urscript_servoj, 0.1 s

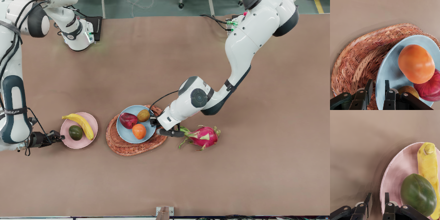R joints 7 48 -21 -86 41 107 123, 633 -533 28, -21 43 -88, -38 79 48, 22. L joints -17 51 -30 -82 -1 149 -31, 586 -35 102, 1 -49 -87, 1 -87 49, 21. Camera 862 33 1045, -35 -2 -94, 1 100 -2
servoj([0.1204, 0.8432, -0.3726, -1.5005, 0.7117, 1.8759, 2.1508]) # right
rq_move(190) # right
servoj([-0.3037, 0.8950, -0.5316, -1.4346, -0.0180, 2.5935, -0.5477]) # left
rq_move(192) # left

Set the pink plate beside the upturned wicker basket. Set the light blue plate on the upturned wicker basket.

servoj([0.0826, 0.8006, -0.3973, -1.4263, 0.6726, 1.7528, 2.1753]) # right
rq_move(180) # right
servoj([-0.2078, 0.7525, -0.5826, -1.5533, -0.0538, 2.5456, -0.5229]) # left
rq_move(181) # left
